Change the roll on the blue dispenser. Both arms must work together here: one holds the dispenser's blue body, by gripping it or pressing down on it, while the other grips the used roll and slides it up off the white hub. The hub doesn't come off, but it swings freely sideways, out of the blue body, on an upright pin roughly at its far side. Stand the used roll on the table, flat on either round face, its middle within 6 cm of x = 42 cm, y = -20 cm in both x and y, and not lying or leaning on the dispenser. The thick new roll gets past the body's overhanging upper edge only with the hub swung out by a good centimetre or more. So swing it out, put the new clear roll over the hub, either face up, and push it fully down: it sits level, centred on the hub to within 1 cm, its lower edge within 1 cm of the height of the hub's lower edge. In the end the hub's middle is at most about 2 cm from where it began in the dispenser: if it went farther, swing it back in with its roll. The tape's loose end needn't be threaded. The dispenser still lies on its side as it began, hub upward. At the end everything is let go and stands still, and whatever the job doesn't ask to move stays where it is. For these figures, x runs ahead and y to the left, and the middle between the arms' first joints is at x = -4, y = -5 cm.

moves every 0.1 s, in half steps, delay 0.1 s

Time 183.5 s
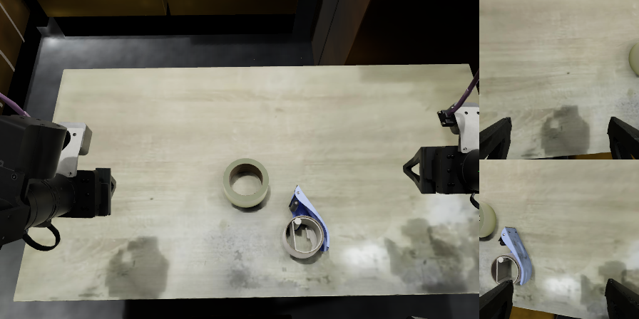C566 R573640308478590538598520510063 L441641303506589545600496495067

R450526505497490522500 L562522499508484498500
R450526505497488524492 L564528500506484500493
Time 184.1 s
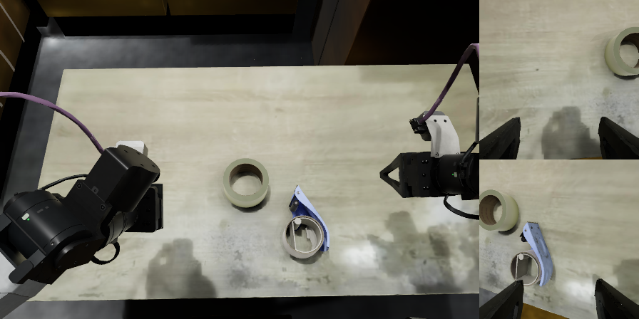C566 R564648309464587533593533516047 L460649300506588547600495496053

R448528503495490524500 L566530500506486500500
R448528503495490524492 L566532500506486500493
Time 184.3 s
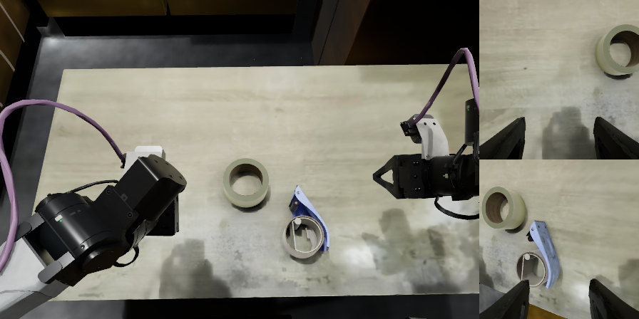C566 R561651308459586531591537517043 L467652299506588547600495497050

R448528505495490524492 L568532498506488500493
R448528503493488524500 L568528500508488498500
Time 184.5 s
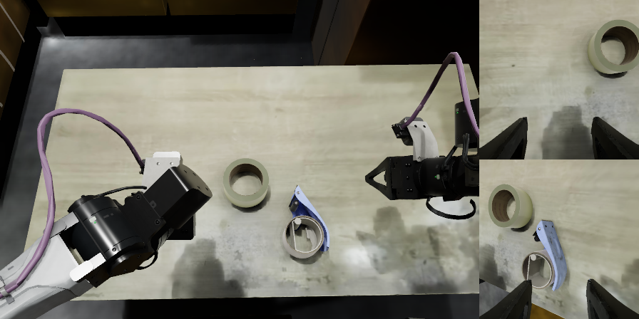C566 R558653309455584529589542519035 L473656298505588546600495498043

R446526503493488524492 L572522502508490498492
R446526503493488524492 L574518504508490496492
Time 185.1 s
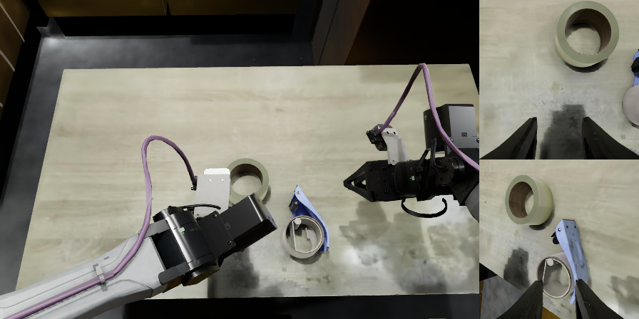C566 R549662309442578521581554522019 L492665295505588547600494499029

R446524501493488524491 L576520502508492498493
R446524499495488524491 L578520502508492498493
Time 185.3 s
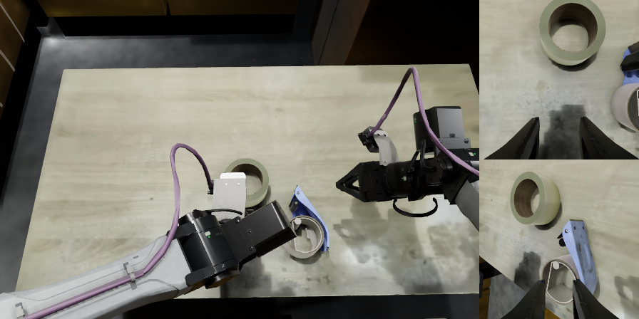C566 R546665310438576518578558523015 L498668295506588547600494500026

R448524499495488524500 L576520500508492498500
R450524499493490526500 L574522500508494500492
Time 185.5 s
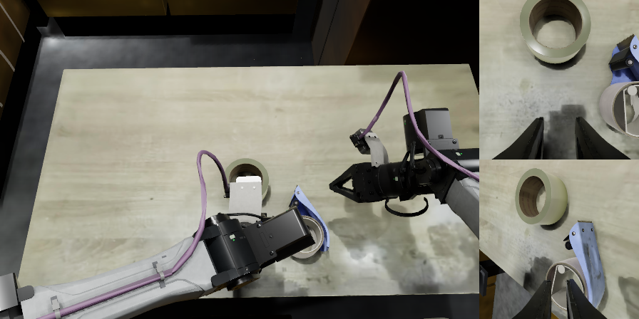C566 R542667310434574516575562525010 L505671294506588547600493500023

R452522499493490524500 L566520500508494500492
R456518498493490522500 L558518501508494500500
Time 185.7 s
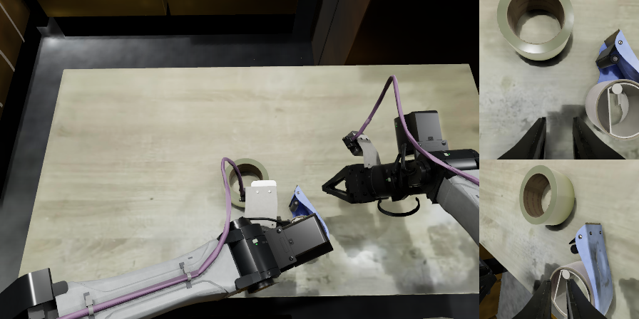C566 R540670310431571513571565525010 L511673293507588548600492500015

R462512498495492520500 L546512501506494502500
R470504498497494516500 L528504504506494502500
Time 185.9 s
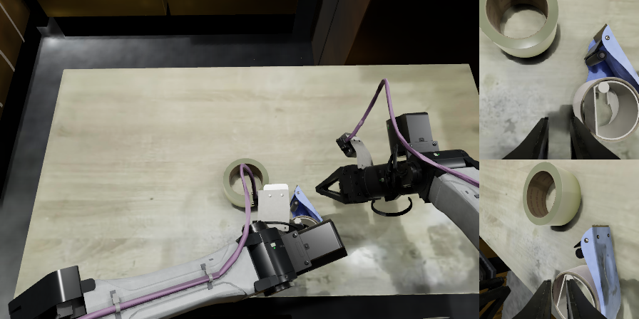C566 R537671311428568511569568526010 L516675293507587548600491501015

R478510493497494514490 L516508507506496504500
R480514493497494512490 L504514506506496506500
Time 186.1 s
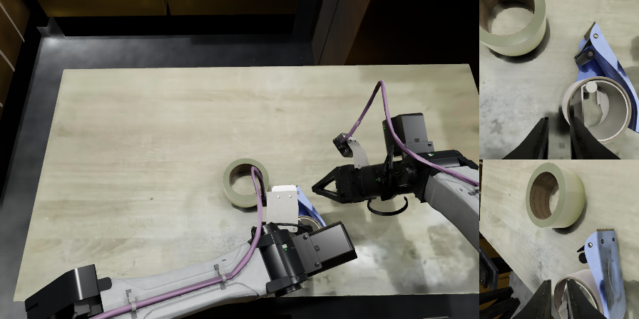C566 R536672311427567511567569527001 L518676293508587548599490502015

R481520491495496510500 L506518506506496506500
R483520491495496510500 L506518504506498504500
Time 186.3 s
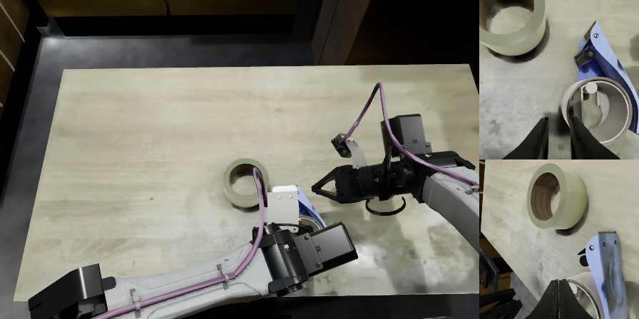C566 R536674311426566511566570526000 L519677293507587549600490502015

R484514493497496510500 L506516504506498504500
R486514493497496510500 L506516504506498504500
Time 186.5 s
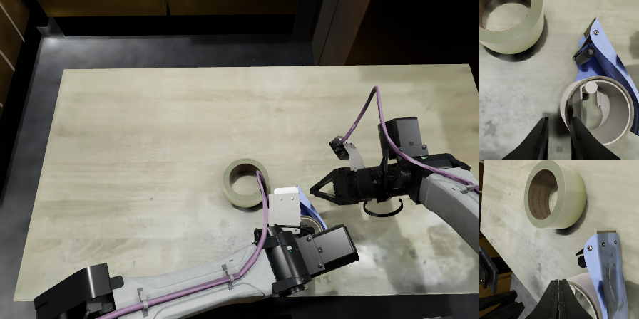C566 R535675311425566511566571526000 L520678293508587549599489502015

R485514491496496508500 L502522504504498506500
R485512491494496508500 L500524502504498508500
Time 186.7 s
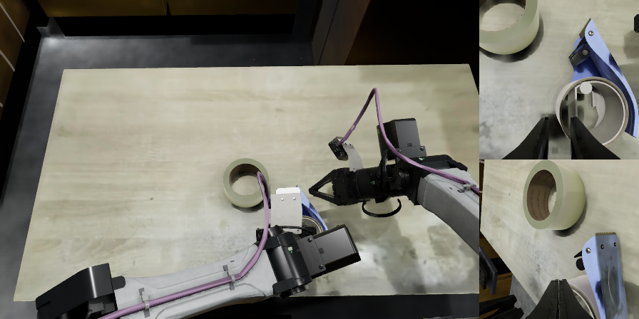C566 R535677311425565511565571527000 L521679293509587549599489502015

R485506491494496508500 L496516502504498508500
R487502491494496508500 L494510502504498508500
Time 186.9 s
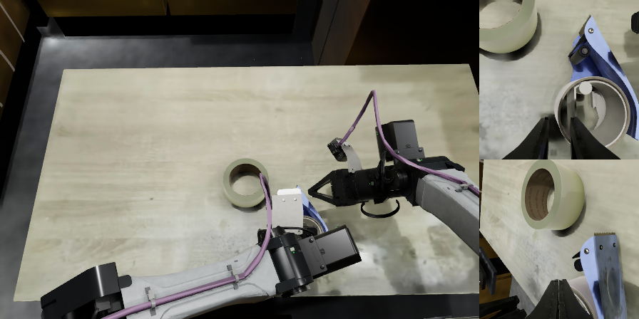C566 R535678311425565511565571527000 L521680293509587549599489502015

R489500489494496506500 L492506502504498508500
R489500489494496506500 L492506504504498508500
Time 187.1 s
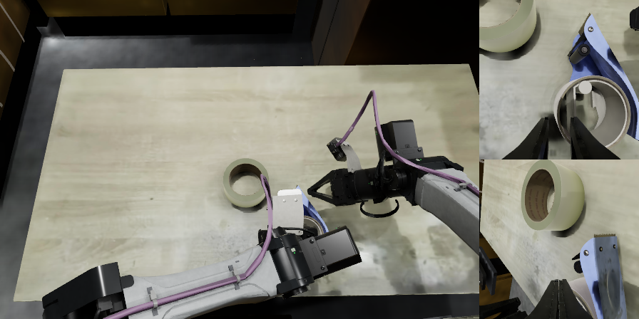C566 R535677311425565511565571527000 L521680293509587549599489502015

R489500489494496506500 L492506504504498508500
R491500488494496506500 L492506502504498508500
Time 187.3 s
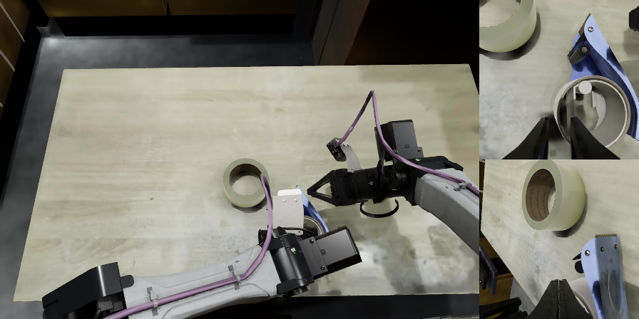C566 R534678311424564510564572527000 L521681293508587549599489502015

R494500492 L492504502504498506500
R498500494 L494500502
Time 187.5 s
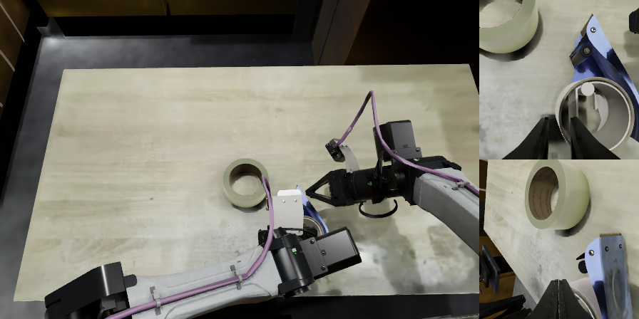C566 R533677310423563509562573527000 L521682293507586550600491502015

R500500494 L498496502
R500500496
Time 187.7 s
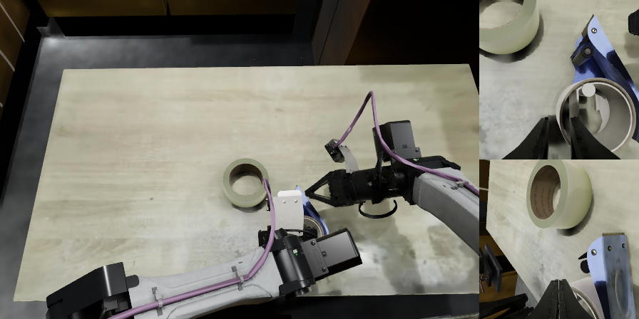C566 R533677310422562508562574526000 L521681293507586551600491503015

hold
hold
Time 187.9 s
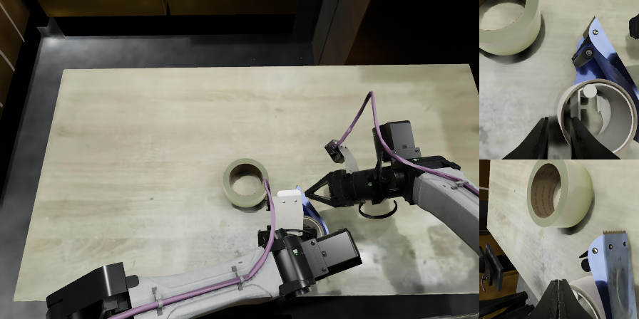C566 R533677310422562507562574526000 L520681293506586551600491503015

hold
hold
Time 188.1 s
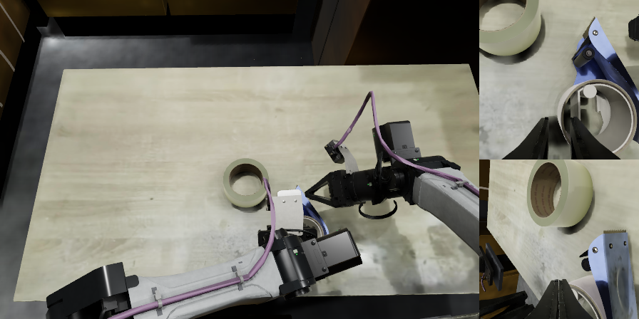C566 R533678310422562507562574526000 L521681293506586551600491503015

R498512504498500498500 L502514500498500504500
R496522506496500498500 L504528502496498506500
R495532510492500498500 L504538504496498508500
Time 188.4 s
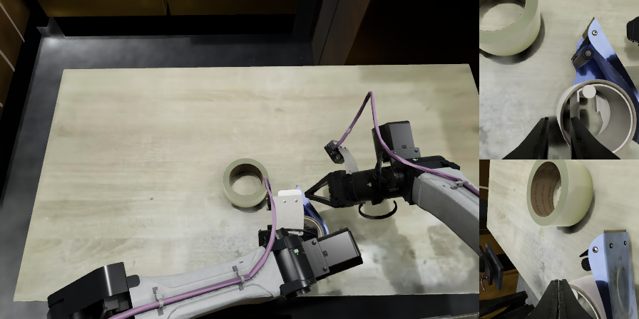C566 R533679309422563506562575525000 L521682293505586551600492503015

R495532514494502498500 L502542502497498510500
R497526516496502498500 L498538502496498508500
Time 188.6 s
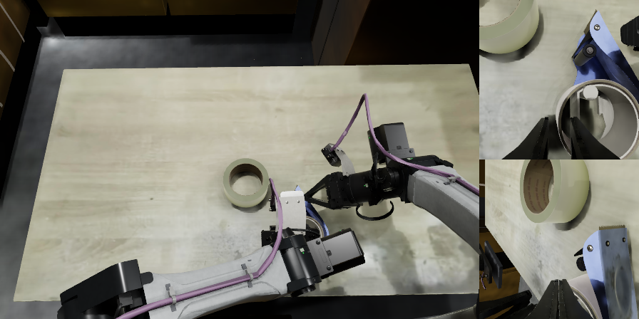C566 R532682309423563503562575522000 L522686294502586550600495503015

R499520518498502498500 L498532500496498506500
R499510518 L498520500
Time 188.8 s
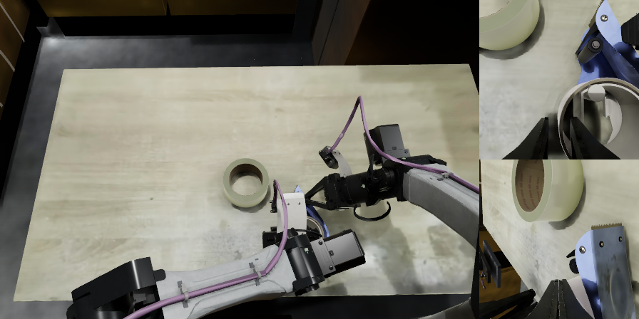C566 R532685309423563501562575521000 L521689294500587549600498504015

R499508518500504498500 L500518502498500504500
R499506520500504498500 L500518502
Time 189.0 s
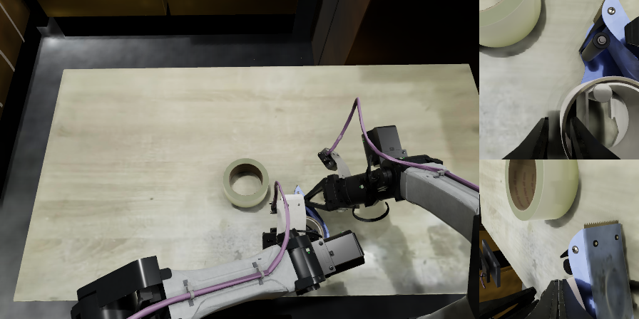C566 R532686308423564500562576519000 L521691294499587549600499504015

R501508520 L498520500498500504500
R501508520 L498518500
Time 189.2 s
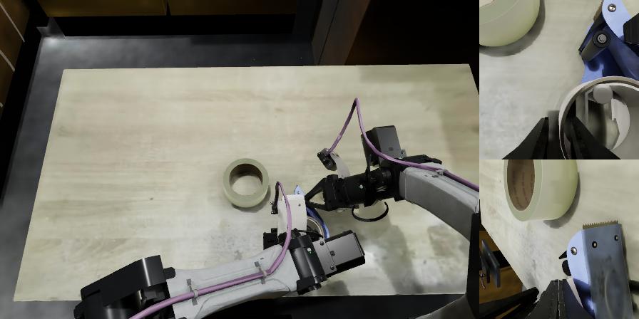C566 R532687308423564500563576518000 L521692294499587549600499504015

R501508520500502498500 L498512500
R501510520498502498500 L500506502
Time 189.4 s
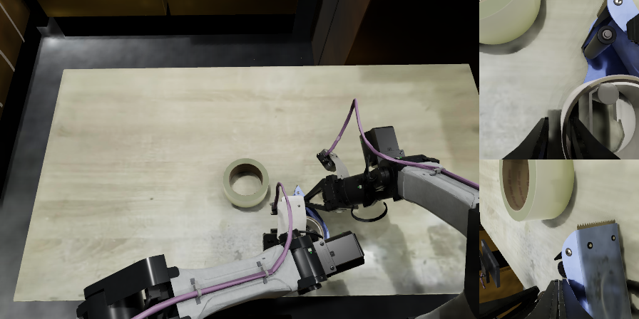C566 R532688309423564499563576518000 L521693293497587549600501504015

R501512518
R501506516
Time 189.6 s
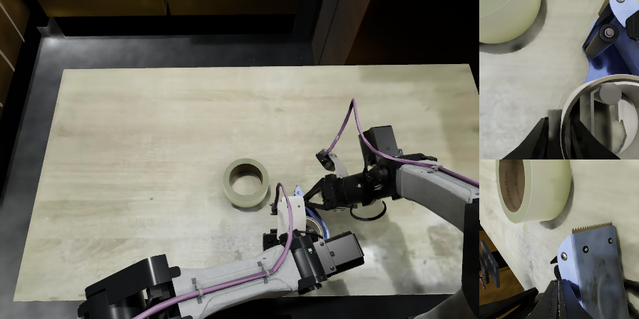C566 R532688309422563498562577517000 L521693293498587549600501504015

R503504514
R505504514
